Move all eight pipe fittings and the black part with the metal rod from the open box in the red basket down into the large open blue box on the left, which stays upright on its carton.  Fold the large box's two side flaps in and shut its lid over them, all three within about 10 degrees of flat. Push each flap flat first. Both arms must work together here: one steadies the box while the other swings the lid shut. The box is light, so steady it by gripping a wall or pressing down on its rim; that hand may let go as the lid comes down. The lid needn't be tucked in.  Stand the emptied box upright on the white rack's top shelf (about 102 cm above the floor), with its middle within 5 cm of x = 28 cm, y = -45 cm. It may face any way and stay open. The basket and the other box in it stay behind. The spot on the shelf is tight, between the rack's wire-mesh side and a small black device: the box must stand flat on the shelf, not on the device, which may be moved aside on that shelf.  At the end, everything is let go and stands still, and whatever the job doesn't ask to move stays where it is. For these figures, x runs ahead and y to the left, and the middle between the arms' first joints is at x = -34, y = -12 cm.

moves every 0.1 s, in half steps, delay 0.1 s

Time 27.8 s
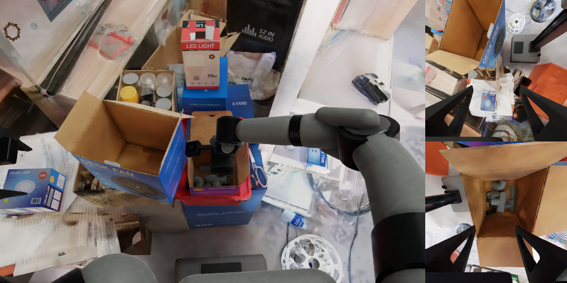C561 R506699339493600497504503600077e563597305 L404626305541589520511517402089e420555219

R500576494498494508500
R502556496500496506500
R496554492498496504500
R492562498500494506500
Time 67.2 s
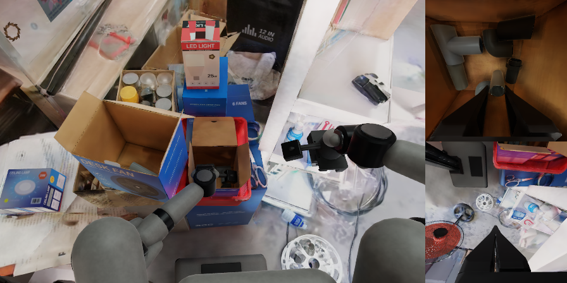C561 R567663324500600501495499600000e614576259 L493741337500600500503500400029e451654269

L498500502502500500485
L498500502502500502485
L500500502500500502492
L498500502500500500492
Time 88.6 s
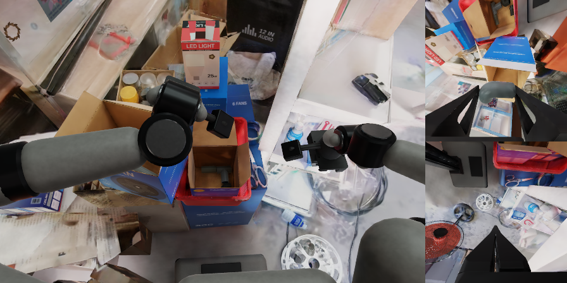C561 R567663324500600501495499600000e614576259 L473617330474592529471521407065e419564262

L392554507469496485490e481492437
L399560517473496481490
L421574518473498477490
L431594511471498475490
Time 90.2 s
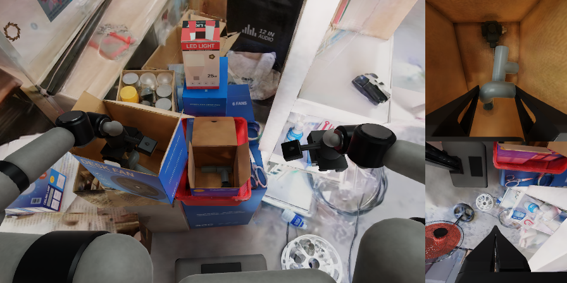C561 R567663324500600501495499600000e614576259 L439683337514598485468490406065e411592266

L498514506502500502514e506502508
L500504502500500500512
L500498502498500500510
L500494504
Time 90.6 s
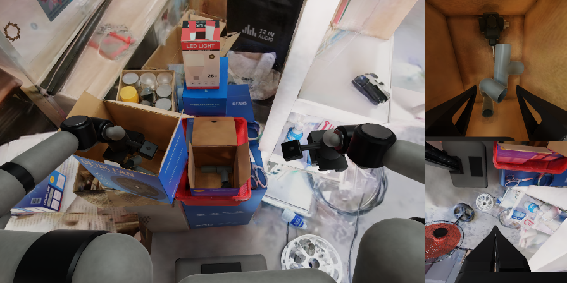C561 R567663324500600501495499600000e614576259 L439687337513598486468491406076e412593267

L502494502
L502494502
hold
hold
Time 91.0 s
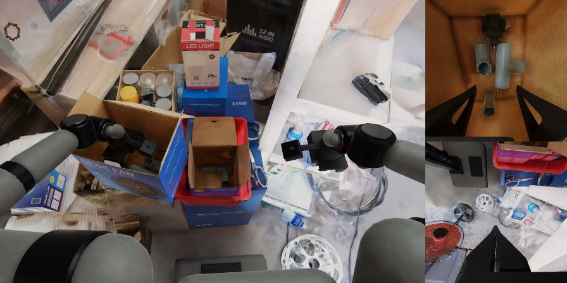C561 R567663324500600501495499600000e614576259 L439686338514598486468491406076e412593267

hold
hold
hold
L496472504502500500500
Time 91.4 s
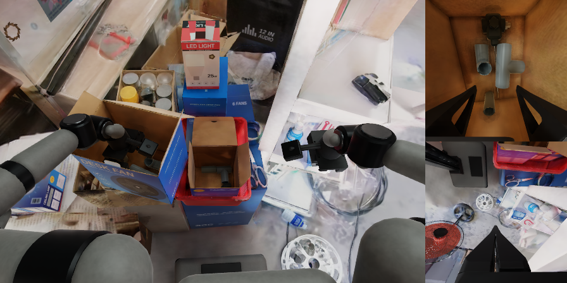C561 R567663324500600501495499600000e614576259 L439686338514598486468491406076e412592267

L492442508504500502500
L492406510506500502500
L490390506
L502382500511500513500
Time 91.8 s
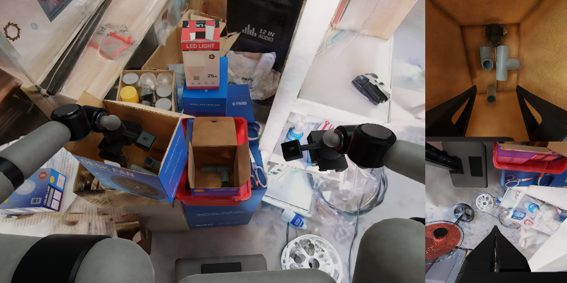C561 R567663324500600501495499600000e614576259 L439674339514598487467492406076e411586265

L512384499519500523500
L532390494523504527492
L532400496525502527492
L538406496527500527485
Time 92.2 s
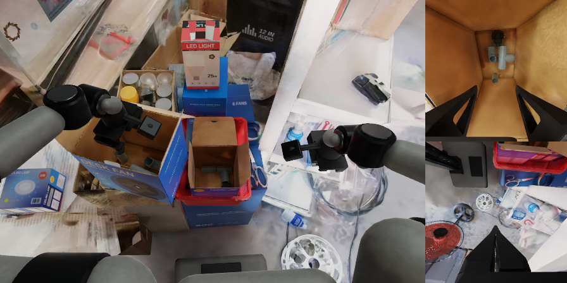C561 R567663324500600501495499600000e614576259 L445651339500600500467500406070e412574258

L544406498527500527485
L558408501527502527488
L568410503529502527500
L590422504529504525500
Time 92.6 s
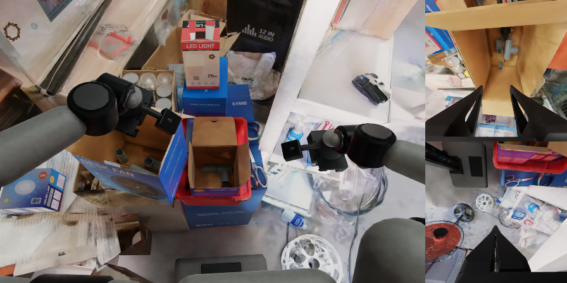C561 R567663324500600501495499600000e614576259 L453633339481596518467511406051e414567256

L600428505529502523500
L616454507525500517500e569458571
L626474508522500511500e590454582
L620514510516496499500
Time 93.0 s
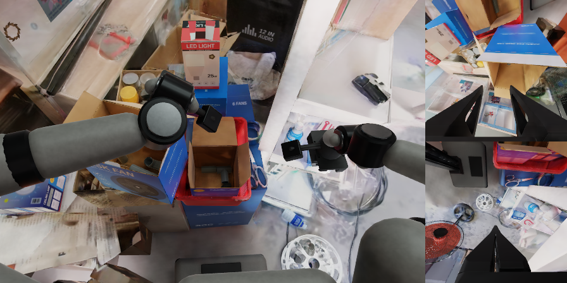C561 R567663324500600501495499600000e614576259 L473622339467588533466521409051e424563267

L612548511513492489500
L582596500501488478500
L566610499501486472500e535580572
L546616500502484468500e511602555
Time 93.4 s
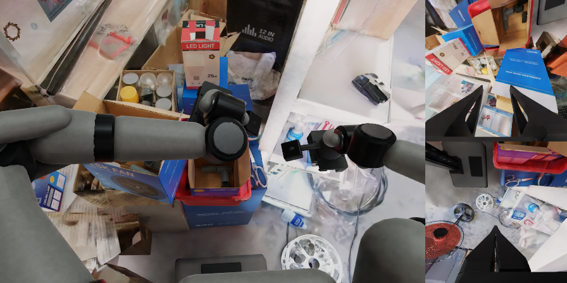C561 R567663324500600501495499600000e614576259 L493633341473589537475531408051e436568284

L536620496500484468500
L526624491500486468500
L516626491501486470500
L509616488501488474500
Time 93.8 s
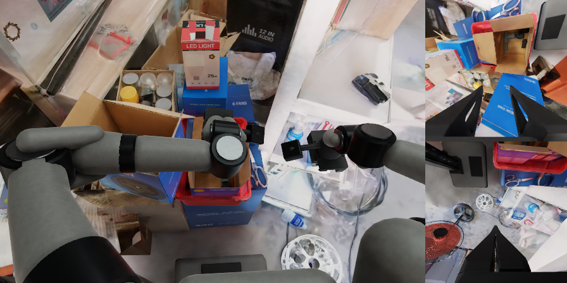C561 R567663324500600501495499600000e614576259 L500656341490593536492535407051e436591291

L501606488501490478500
L494582496503494486500
L494562500504496492500
L494540508
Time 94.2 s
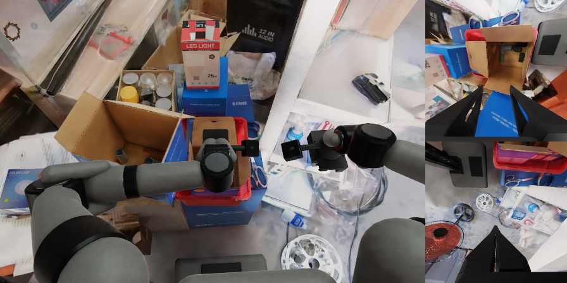C561 R567663324500600501495499600000e614576259 L501674339501593536501536407051e432613287

L491528516506500502500
L493514512506500502500
L496502506
hold
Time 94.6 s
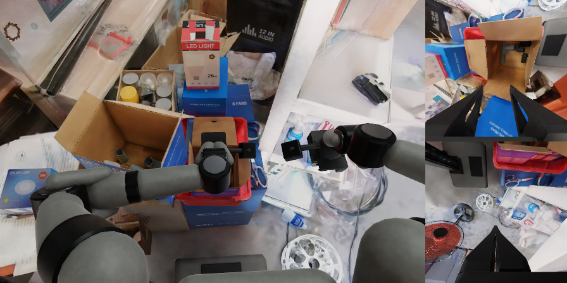C561 R567663324500600501495499600000e614576259 L500679341501592538502538408051e432617285

hold
hold
Le499528486
Le499556472
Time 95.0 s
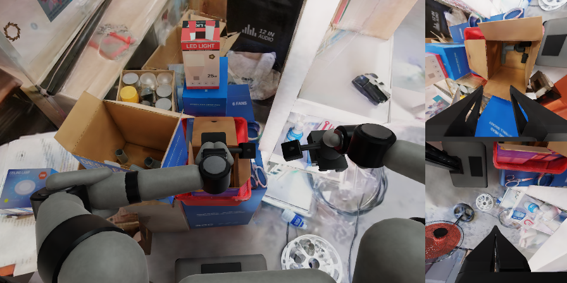C561 R567663324500600501495499600000e614576259 L500678342500592540502540408051e432618285

L502508490e502568464
L501512486e504570460
L501510488e508572456
L503512482492500498500e512578451
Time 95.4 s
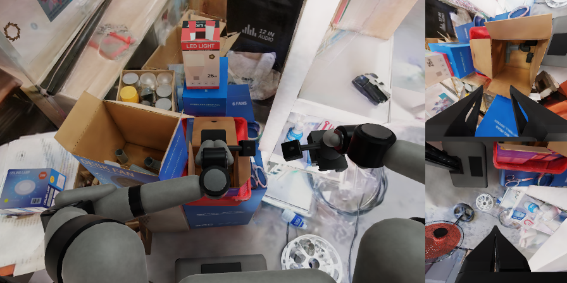C561 R567663324500600501495499600000e614576259 L500677344500590543501543410051e432628280

L501520476490498500500e519582445
L499514482492498500500
L494502494
L492498500e509534474
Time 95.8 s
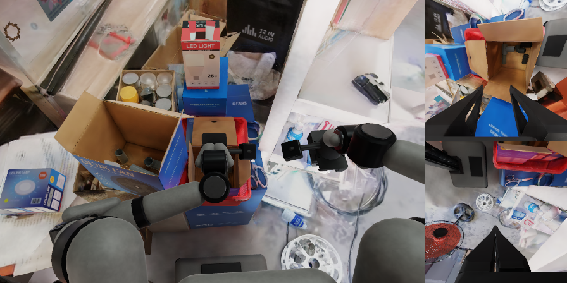C561 R567663324500600501495499600000e614576259 L500679341501592540502540408051e434636275

L496500498e509532476
L496504496
hold
L498496502
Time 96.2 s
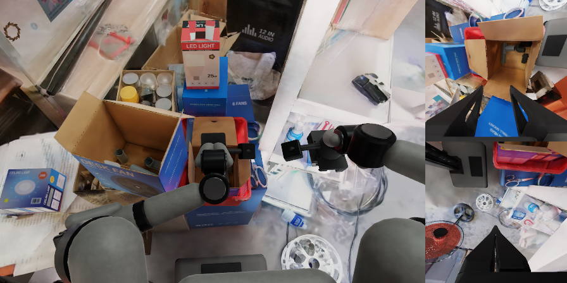C561 R567663324500600501495499600000e614576259 L500679341501592539502539408051e434639272

L498498502
hold
hold
hold
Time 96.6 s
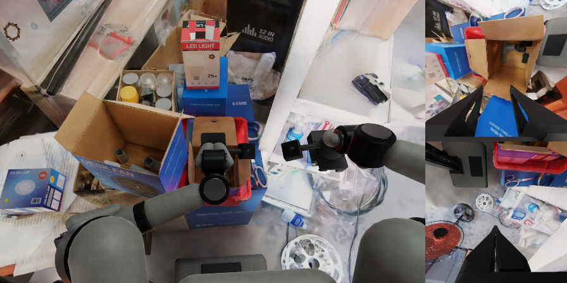C561 R567663324500600501495499600000e614576259 L500679341500592540502540408051e435640272

hold
L494524500498500500500
L488550497494498500500
L484572499494498500500
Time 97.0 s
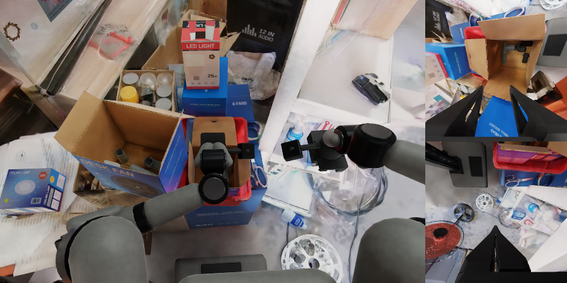C561 R567663324500600501495499600000e614576259 L499681341501592539502539408051e435641271

L482582505e501518480
L488560505e500508490
L486556509496500500500
L483562517
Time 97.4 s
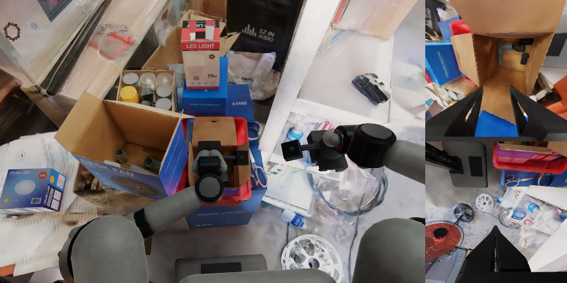C561 R567663324500600501495499600000e614576259 L497694343501593537502536407051e436645267

L484564509
L494566502
L493566514498502500500
L489556514
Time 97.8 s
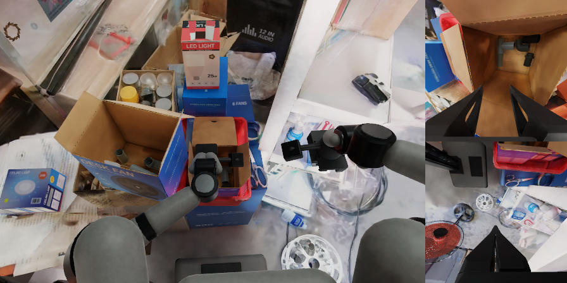C561 R567663324500600501495499600000e614576259 L494705346501593536502536407051e438649264

L494560510
L495566514
L494548508
L498548504496500500500
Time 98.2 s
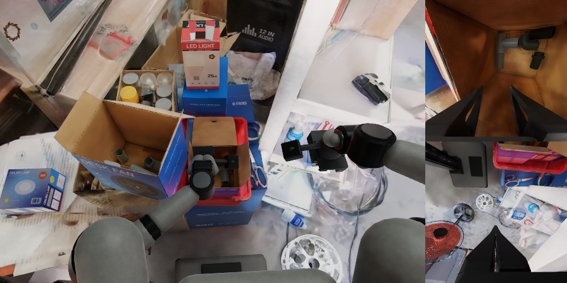C561 R567663324500600501495499600000e614576259 L492717349501594535502535406051e442652263

L501556514
L493566518
L498560508498500502500
L502544504
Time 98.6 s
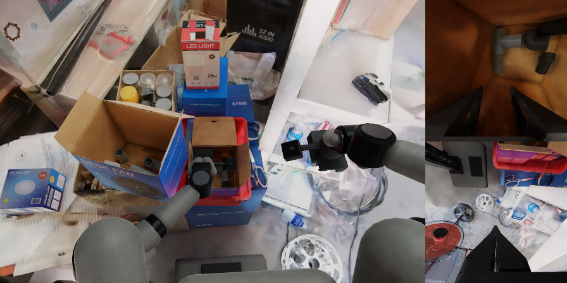C561 R567663324500600501495499600000e614576259 L492727351500594534501534406051e447655264

L500532508498498502500
L498528510
L500526508
L498520508
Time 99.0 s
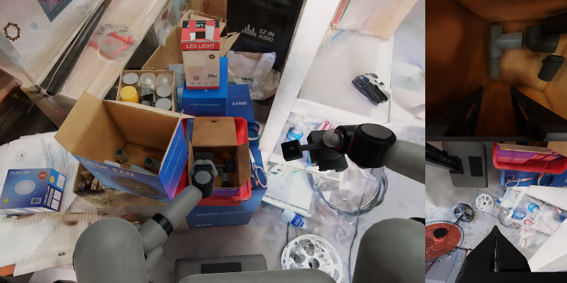C561 R567663324500600501495499600000e614576259 L492734352499595532501532405051e451656265

L498518506
L498518504
L498518504498500500500
L496516504
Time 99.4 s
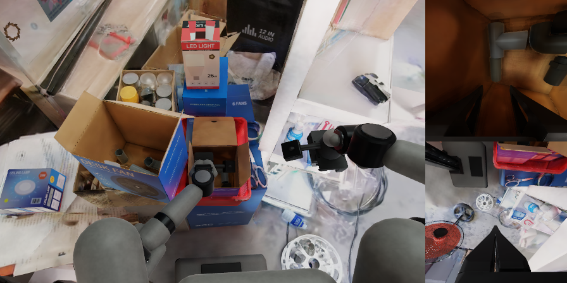C561 R567663324500600501495499600000e614576259 L491737353499595532501532405051e453656266

L496514502
L498506504
L500504502
hold
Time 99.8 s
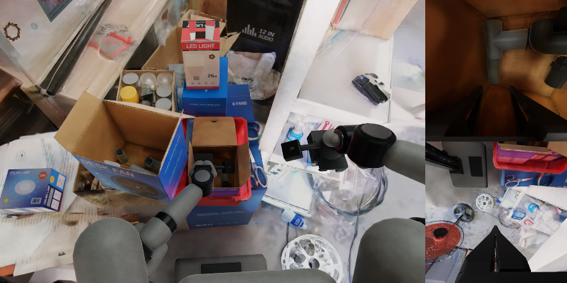C561 R567663324500600501495499600000e614576259 L491739353499595531501531405051e454656266

L498502502
L496502502
L496502502
hold
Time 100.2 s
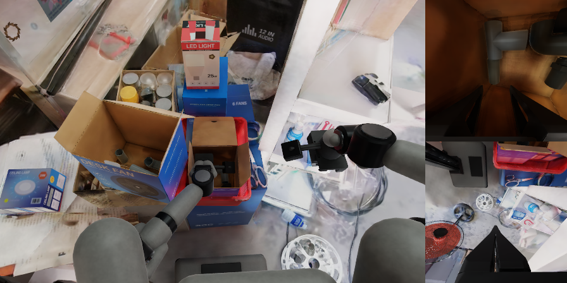C561 R567663324500600501495499600000e614576259 L491739353499595531501531405051e454656267

hold
hold
L502510500
L508520500498500500500
L512524501
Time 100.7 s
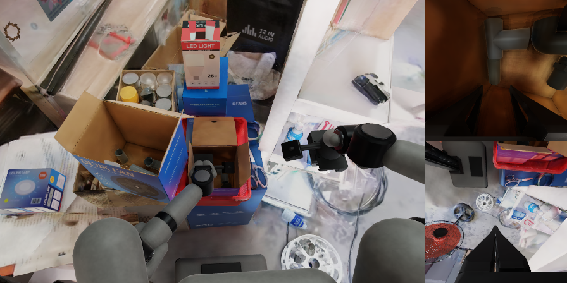C561 R567663324500600501495499600000e614576259 L491741353499595531501531405051e455656267

L516520505
L510520504498500500500
L506524502
L502512496498502502500
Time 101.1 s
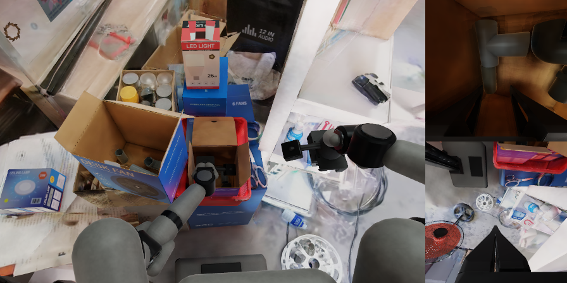C561 R567663324500600501495499600000e614576259 L493746353499596529501529404051e459657269

L501500488496502502500
L499498480492502502500
L497500476490500502500
L499500476490500502500
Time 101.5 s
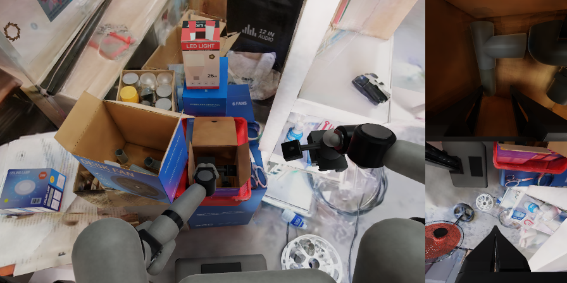C561 R567663324500600501495499600000e614576259 L493747352499596527500527404051e459657269

L497502476490500502500
L499494484494500500500
L500486492
L500486504500498500500
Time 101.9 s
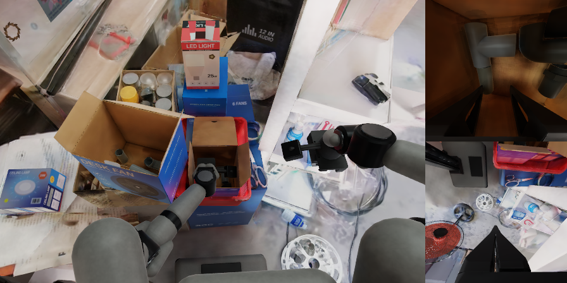C561 R567663324500600501495499600000e614576259 L493745350499597523500523403051e458656269

L500492508502498500500
L501492512504500500500
L500494508
L499494514504500502500
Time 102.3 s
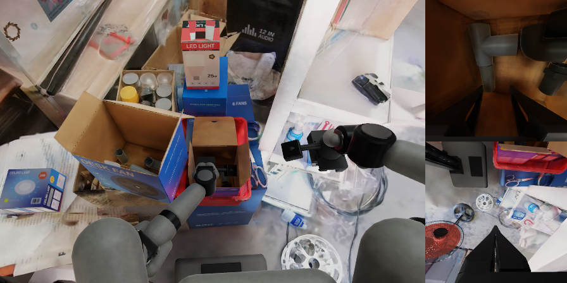C561 R567663324500600501495499600000e614576259 L493744351499597524500524403051e457656269

L499494516506498500500
L499494520506500500500
L499496514506500500500
L502498508
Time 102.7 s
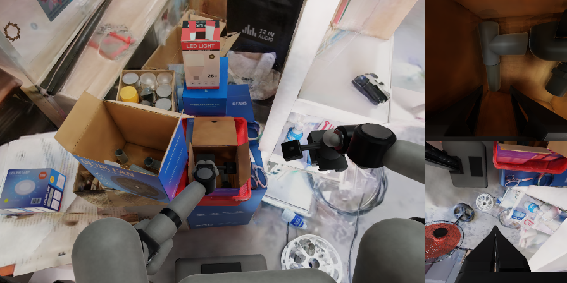C561 R567663324500600501495499600000e614576259 L493743353499596527501527404051e458656269

L502498504
hold
hold
hold
L502500500
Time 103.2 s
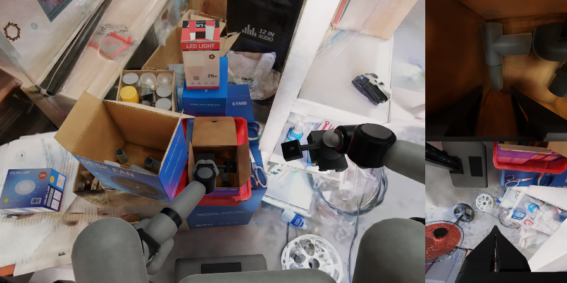C561 R567663324500600501495499600000e614576259 L493743354499596528501528404051e458656270

L506502500
L506508500502502500500
L506516500
L502520498
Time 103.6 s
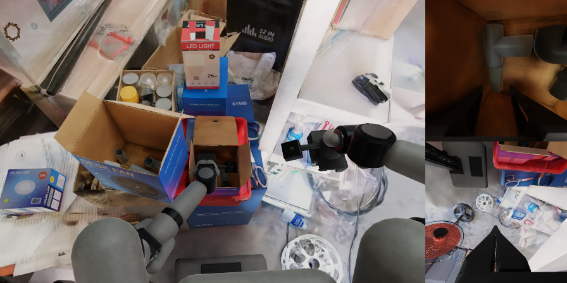C561 R567663324500600501495499600000e614576259 L493744355499596529500529404051e459656270

L504518498
L506512498
L504512498
L502512498
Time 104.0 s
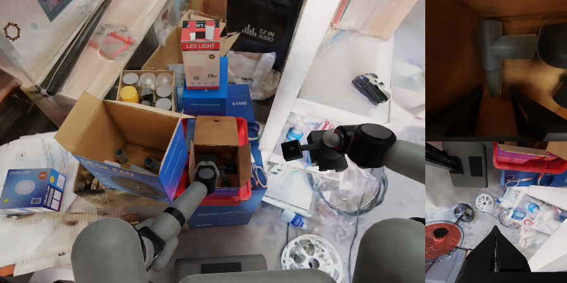C561 R567663324500600501495499600000e614576259 L493747355499596529500529404051e461656271

L500512496500500500495
L500508498500502500495
L502506498500502498492
L502504498500500500492
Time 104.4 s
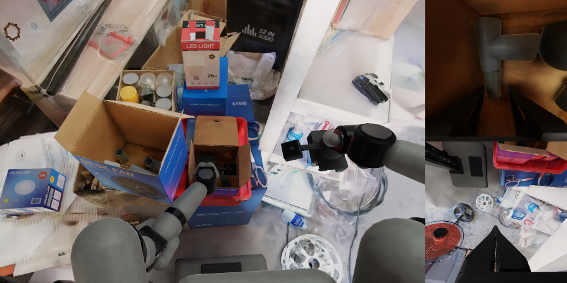C561 R567663324500600501495499600000e614576259 L493748355499596529500529404045e462656271

L500502498498500500492
L502502496498500500492
L500500496498500500492
L500500496500500500492
